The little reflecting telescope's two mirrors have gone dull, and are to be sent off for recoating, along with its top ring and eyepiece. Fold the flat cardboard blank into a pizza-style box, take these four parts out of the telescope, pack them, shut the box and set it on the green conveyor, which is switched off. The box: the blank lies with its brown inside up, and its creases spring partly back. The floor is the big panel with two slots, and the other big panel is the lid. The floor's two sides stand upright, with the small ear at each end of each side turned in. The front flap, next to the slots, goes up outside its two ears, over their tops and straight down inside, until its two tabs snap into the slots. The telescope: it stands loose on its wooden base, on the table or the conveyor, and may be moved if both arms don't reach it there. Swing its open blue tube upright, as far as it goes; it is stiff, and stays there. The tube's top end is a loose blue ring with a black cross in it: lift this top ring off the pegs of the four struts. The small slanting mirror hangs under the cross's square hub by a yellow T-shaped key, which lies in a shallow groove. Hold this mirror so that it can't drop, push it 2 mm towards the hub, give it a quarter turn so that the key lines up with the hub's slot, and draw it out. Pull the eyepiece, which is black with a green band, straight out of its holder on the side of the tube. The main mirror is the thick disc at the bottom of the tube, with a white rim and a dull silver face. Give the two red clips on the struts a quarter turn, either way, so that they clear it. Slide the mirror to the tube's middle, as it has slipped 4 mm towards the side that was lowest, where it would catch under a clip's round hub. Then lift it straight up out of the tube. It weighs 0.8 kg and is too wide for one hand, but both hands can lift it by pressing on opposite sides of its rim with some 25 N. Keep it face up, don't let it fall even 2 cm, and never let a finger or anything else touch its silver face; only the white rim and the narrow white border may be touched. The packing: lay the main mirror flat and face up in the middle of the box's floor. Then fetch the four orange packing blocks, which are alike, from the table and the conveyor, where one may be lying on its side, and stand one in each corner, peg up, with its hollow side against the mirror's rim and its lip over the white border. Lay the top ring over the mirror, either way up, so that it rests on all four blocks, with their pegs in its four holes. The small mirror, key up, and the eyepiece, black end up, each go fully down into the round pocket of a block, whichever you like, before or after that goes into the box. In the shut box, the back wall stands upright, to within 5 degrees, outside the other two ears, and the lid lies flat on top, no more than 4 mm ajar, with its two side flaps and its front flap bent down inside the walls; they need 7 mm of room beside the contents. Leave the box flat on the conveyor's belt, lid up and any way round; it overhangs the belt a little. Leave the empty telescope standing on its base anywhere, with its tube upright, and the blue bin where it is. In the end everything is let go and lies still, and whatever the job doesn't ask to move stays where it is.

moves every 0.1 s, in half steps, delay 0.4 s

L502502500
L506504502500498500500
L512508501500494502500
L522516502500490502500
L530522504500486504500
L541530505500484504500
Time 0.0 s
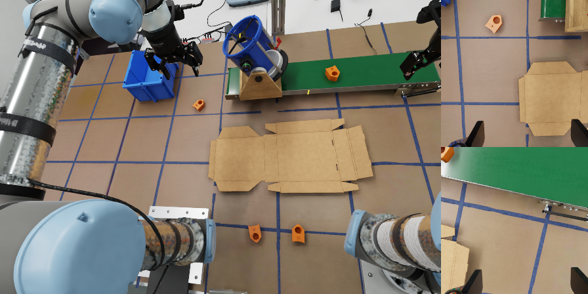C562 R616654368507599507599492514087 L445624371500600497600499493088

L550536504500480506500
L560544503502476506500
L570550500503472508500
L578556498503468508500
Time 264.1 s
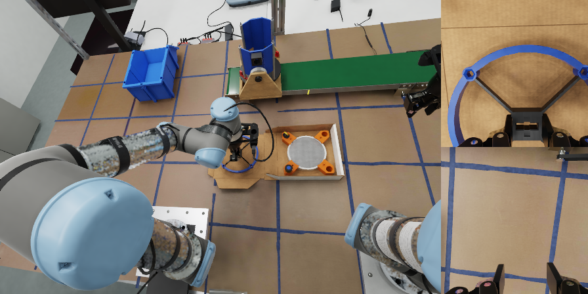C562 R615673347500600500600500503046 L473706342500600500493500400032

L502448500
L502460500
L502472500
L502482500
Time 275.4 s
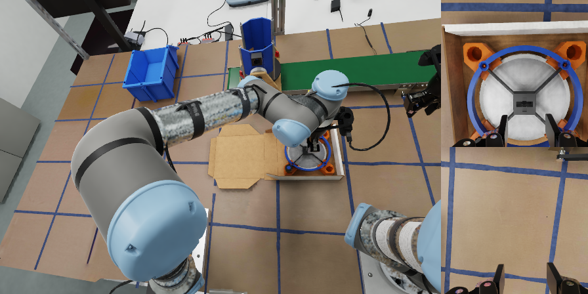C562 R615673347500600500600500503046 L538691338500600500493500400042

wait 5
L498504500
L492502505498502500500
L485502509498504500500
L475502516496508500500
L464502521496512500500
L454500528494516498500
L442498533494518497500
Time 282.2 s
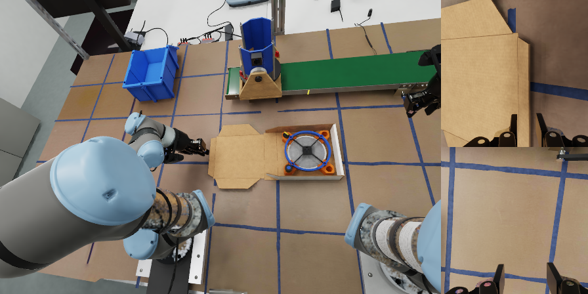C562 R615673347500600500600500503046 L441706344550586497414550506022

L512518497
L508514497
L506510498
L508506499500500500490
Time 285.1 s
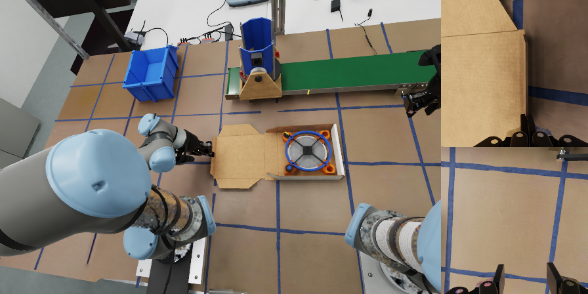C562 R615673347500600500600500503046 L447711344542591497409542506003

L504502496501500538497
L504502496501500540497
L504502496501500540497
L502502496501500538497
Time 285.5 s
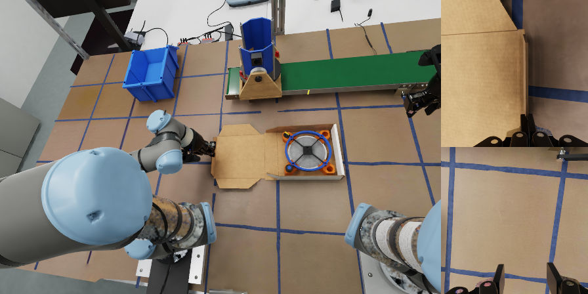C562 R615673347500600500600500503046 L447710344528596499404528506003

L502504496501500540497
L502504496501500540497
L502504498501500538497
L502504498502500528497
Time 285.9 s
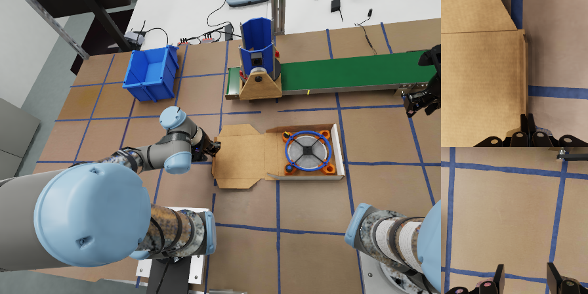C562 R615673347500600500600500503046 L448710344512599500401512506003

L500504498502500520497
L500504496501500512497
L500504496500500506497
L498504496
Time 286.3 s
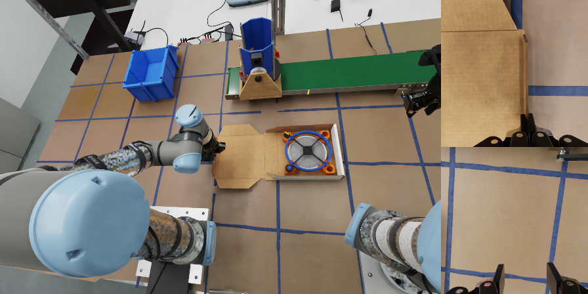C562 R615673347500600500600500503046 L448710344496600500400496506003

L498504496
L498504496
L498504496
L498504496
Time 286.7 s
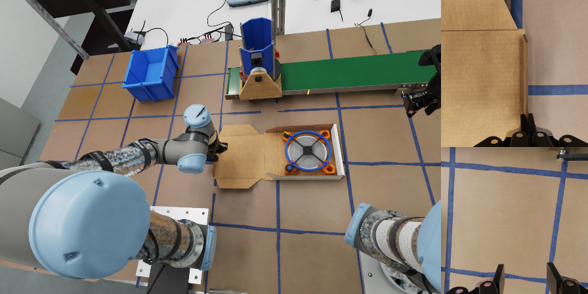C562 R615673347500600500600500503046 L448710344492600501401492506003

L498504496
L498504496
L498504496
L498504496
L500504496499500516497
L502504496500500530497
L502504496500500528497
L500504496500500522497
L500504496499500514514
L498504496499500508514
L498504496498500504514
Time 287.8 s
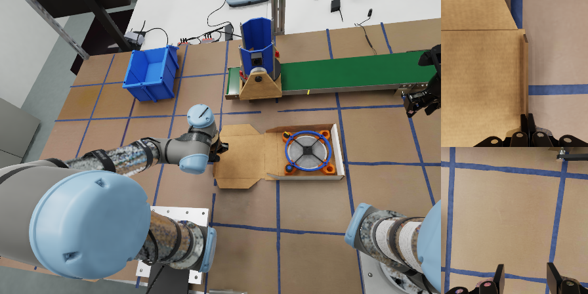C562 R615673347500600500600500503046 L448710344487599502401487506003

L498504496498500502514
L500504498498500502510
hold
hold
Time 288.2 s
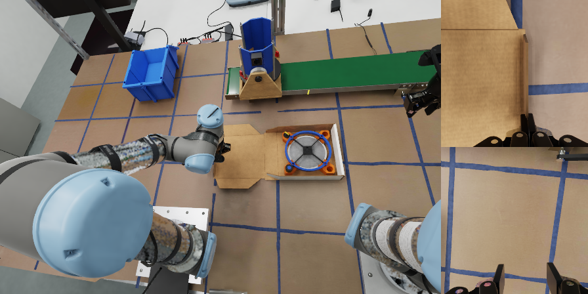C562 R615673347500600500600500503046 L448710344480598502402480506007

hold
hold
hold
hold
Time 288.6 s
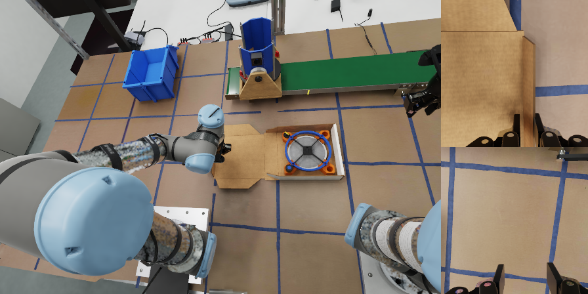C562 R615673347500600500600500503046 L448711343479598501402479506017

hold
L500486500502500496500
L502474500501500492500
L502464500501500488500
L502456500499500486500
L502452500499500486500
L502450500499500486500
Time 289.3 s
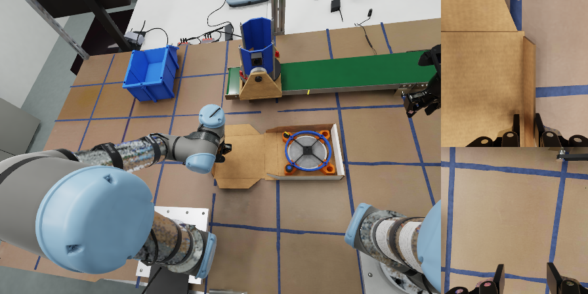C562 R615673347500600500600500503046 L448710343479598501402479506017

L502450502501500486500
L502462502501500490500
L500474502501500492500
L500484502
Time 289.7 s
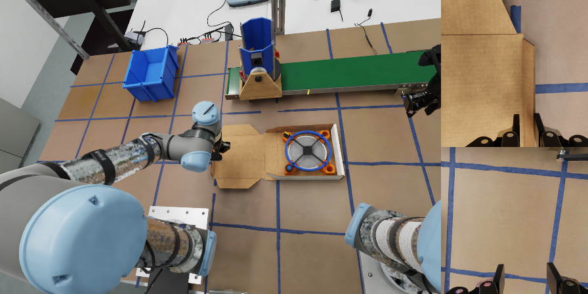C562 R615673347500600500600500503046 L449705343485599500401485507017

L500492502
L500496502
hold
hold
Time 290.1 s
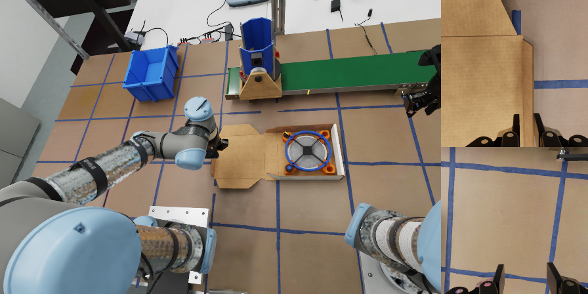C562 R615673347500600500600500503046 L449701343489599501401489507017

hold
hold
hold
L513498509498500498500
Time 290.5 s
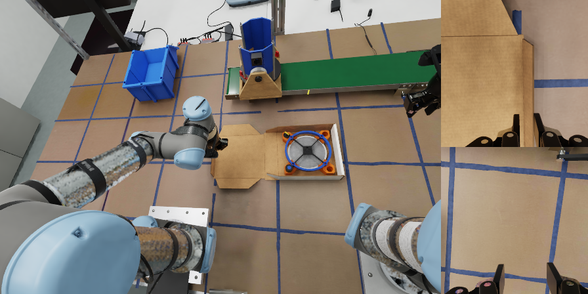C562 R615673347500600500600500503046 L449700344490599501401490507017

L551494534495500488500
L608488567492502477500
L671484598487502463500
L727482620482502453500
L691486597485502461500
L714486595481502459500
L720488586479502460500
L717490579479502460500
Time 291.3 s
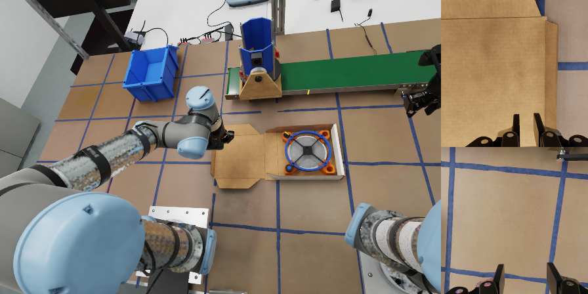C562 R615673347500600500600500503046 L460699351499600498400499507017

L684492561481502467500
L630496540486502477500
L580498520491500487500
L543502509495500492500
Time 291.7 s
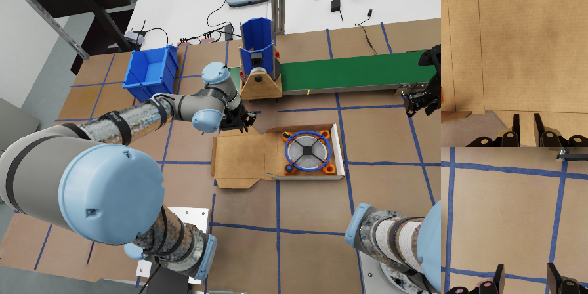C562 R615673347500600500600500503046 L486697363516598491402517507017

L520502502
L510504499
L506504498
L504502498
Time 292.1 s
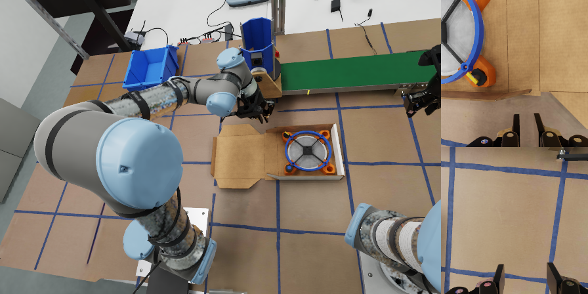C562 R615673347500600500600500503046 L504696370527595485404529506017

hold
hold
hold
hold
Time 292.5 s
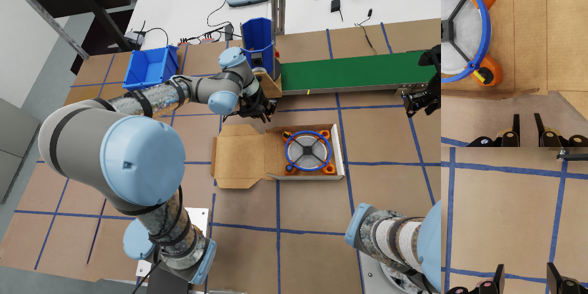C562 R615673347500600500600500503046 L505696370528595485405530506017

hold
R494502502
R477506508
R451512516500502498500
R416520523500502496500
R380528526502504494500
R342536527502504494500
R309544522503504492500
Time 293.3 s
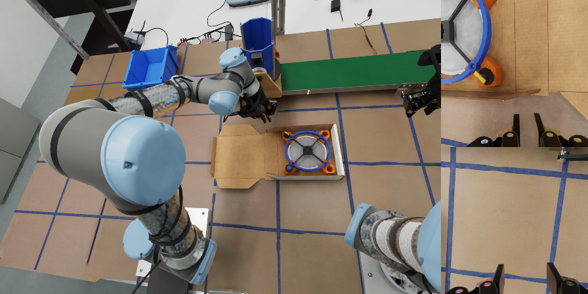C562 R614673347500600500600500503046 L505696370528595484405530506017

R278548512505504492500
R253552496507504493500
R305542490508504495500
R293544473508504495500
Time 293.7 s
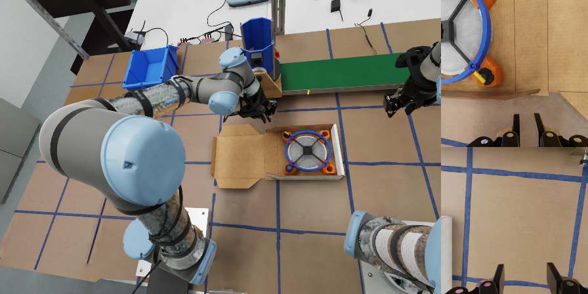C562 R601676350502600501600498501046 L505696369528595484405529506017

R281546454510504497500
R258550432512504497500
R306540438510504499500
R301540418510504501500
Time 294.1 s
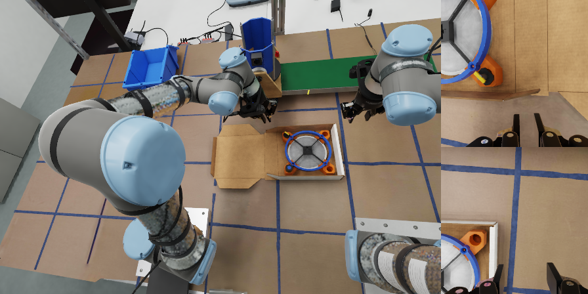C562 R575682351505600503600495500046 L505696369528595484405529506017

R301540400510504501500
R291542379512504503500
R292544361512504505500
R307542351513504507500
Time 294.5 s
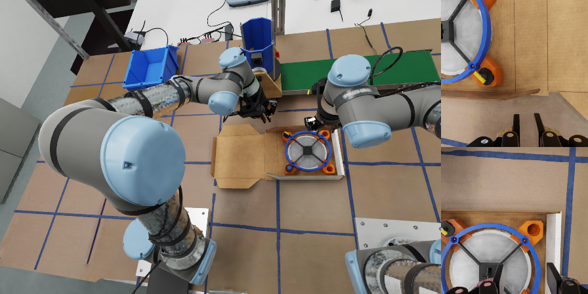C562 R549687345506600507600494498046 L505696369528595484405529506017

R331538351511504507500
R360532363509504507500
R390526383507502507500
R423520412504502506500
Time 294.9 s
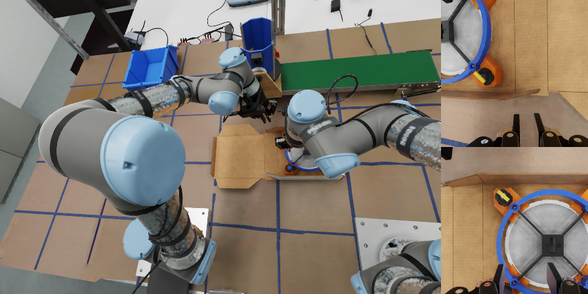C562 R524692332505599512600495496046 L505696369528595484405529506017

R453514442
R473508466
R488506481
R495504490
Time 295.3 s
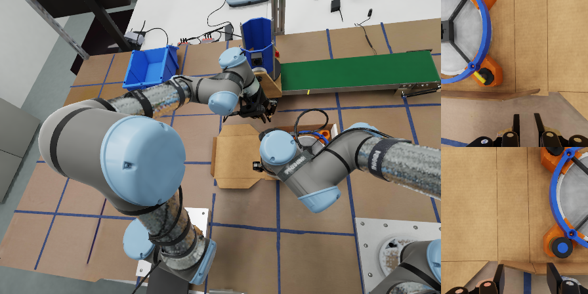C562 R505696315502599516600499494046 L505696369528595484405529506017

R498502496
hold
hold
hold
